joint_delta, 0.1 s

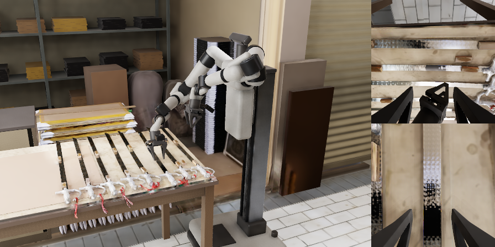R joints -33 14 -52 -88 -9 41 -56, 471 84 28, 1 50 -86, 100 -2 0, 45. L joints -84 55 -93 -133 -37 -12 -64, 287 47 172, 19 0 -98, 1 100 0, 46. Camera 934 1689 819, -33 -88 -34, -94 35 0

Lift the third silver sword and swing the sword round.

R505498501505497493504501 L500500500500500500500499
